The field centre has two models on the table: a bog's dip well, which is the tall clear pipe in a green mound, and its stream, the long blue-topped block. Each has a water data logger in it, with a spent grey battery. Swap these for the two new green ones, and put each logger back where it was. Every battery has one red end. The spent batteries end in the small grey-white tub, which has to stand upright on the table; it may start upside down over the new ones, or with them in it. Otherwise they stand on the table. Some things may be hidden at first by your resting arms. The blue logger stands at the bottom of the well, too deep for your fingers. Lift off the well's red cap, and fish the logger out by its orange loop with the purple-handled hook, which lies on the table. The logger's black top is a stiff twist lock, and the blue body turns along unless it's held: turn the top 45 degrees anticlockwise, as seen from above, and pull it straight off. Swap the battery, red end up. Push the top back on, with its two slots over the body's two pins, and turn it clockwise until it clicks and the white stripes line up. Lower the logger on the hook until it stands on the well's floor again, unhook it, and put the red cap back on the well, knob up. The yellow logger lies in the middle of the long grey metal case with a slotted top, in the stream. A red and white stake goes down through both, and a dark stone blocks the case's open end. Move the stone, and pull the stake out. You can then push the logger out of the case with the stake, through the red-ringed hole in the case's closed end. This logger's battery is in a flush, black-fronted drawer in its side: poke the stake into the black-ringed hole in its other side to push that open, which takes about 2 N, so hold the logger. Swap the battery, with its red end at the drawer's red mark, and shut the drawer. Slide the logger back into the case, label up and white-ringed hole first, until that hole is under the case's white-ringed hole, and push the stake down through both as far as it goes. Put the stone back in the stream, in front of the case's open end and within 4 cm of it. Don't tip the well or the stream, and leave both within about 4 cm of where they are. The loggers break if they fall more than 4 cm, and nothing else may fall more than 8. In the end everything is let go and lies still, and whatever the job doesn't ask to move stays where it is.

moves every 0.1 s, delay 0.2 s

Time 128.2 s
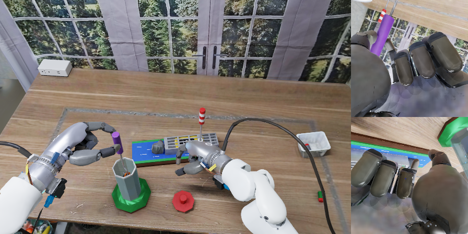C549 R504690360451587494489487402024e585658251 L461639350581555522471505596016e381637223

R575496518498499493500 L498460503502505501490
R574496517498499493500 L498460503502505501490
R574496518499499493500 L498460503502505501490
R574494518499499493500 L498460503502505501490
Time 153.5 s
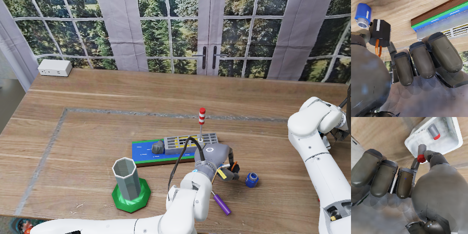C549 R626693395500600499401499485012e585639292 L541686357542591507482500598034e434655292

R500498502
hold
hold
hold
hold
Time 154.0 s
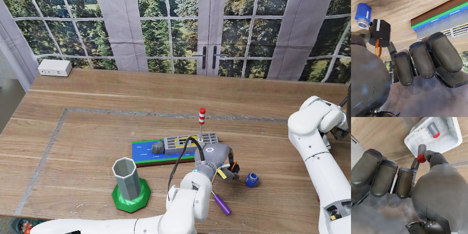C549 R626693396500600499401500485012e585639292 L541686357542591507482500598034e434655292

R500511500500501500491
R501521500500502500491
R499529498
R499530497
R500529496
R500527497
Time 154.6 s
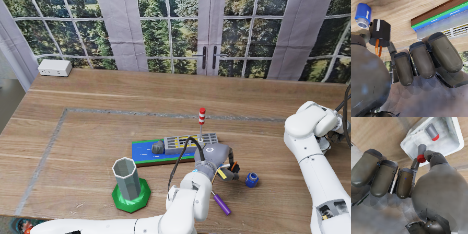C549 R626699397500600500401500486012e582641293 L541686357542591507482500598034e434655292

R500517497499501501517
R499508497499501501517
R501502498500501500512
hold
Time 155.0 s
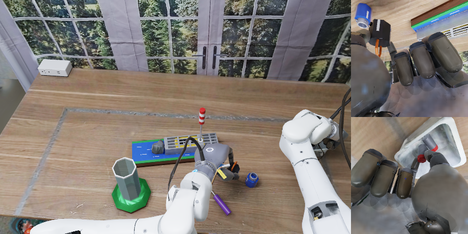C549 R626707396500600500401500486013e578642294 L541686357542591507482500598034e434655292

hold
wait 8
R500487500
R500475500
R501471498501494496500
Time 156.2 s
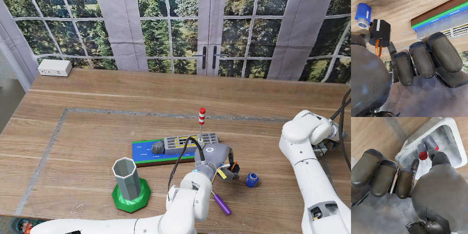C549 R626708396500600500401500487024e578643294 L541686357542591507482500598034e434655292

R499473495501489494500
R497489483499481490500
R496499475498474486500
R496505470498472485500
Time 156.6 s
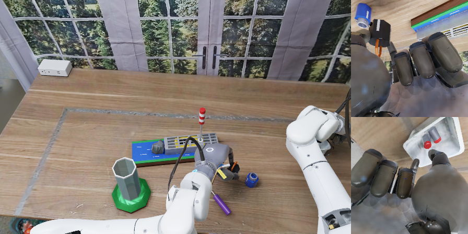C549 R626697394505600501403505477024e587642286 L541686357542591507482500598034e434655292

R497505468498472485500
R497504469498472484500
R497504469498472484500
R497504468497472485500
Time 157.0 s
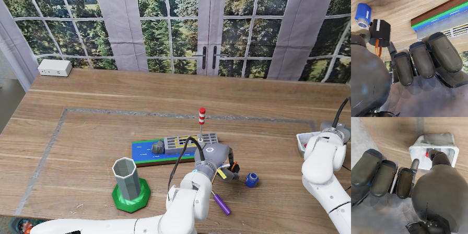C549 R624696386522597504419521446024e598644266 L541686357542591507482500598034e434655292

R499503468497472484500
R499503469498472484500
R498505468497472484500
R499508468497473484500
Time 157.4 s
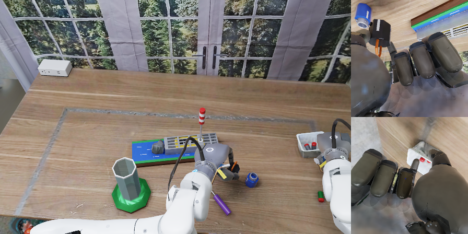C549 R622696376540590516453535419024e610632246 L541686357542591507482500598034e434655292

R499509470497472484500e506475474
R501513470497473485500e502485476
R504513471498474486500
R503512473498474485500
